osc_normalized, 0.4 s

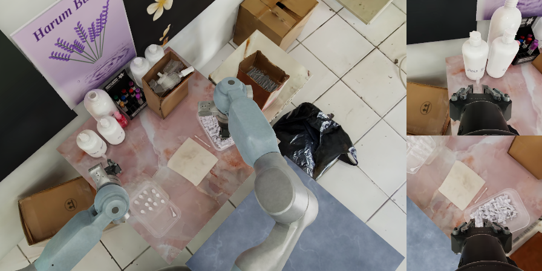R 492 -515 73, -8 5 -100, 91 -40 -10, 21. L 595 -101 49, 64 5 -77, 8 -100 0, 25. Camera 213 -298 1233, 26 -13 -96, -44 -90 0

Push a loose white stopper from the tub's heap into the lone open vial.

[0.007, -0.007, -0.003, -0.009, 0.014, 0.014, 0.61, 0.009, -0.008, -0.015, 0.000, -0.001, -0.001, 0.51]
